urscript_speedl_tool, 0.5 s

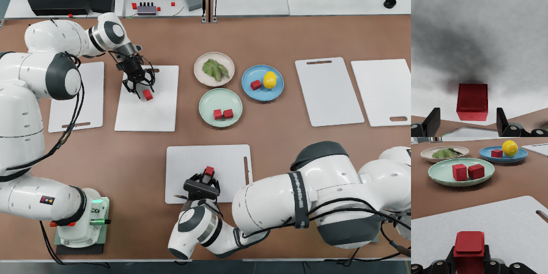R 5 998 219, 28 50 82, 95 -2 -32, 32. L -286 997 593, 37 67 -65, 87 0 50, 67. Camera 1038, -1 93 36, 100 1 0

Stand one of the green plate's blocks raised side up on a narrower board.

speedl(in_tool([-0.001, 0.001, 0.001, 0.00, 0.00, 0.00]), a=5) # right
rq_move(236) # right
speedl(in_tool([0.001, -0.001, 0.001, 0.00, 0.00, 0.00]), a=5) # left
rq_move(73) # left
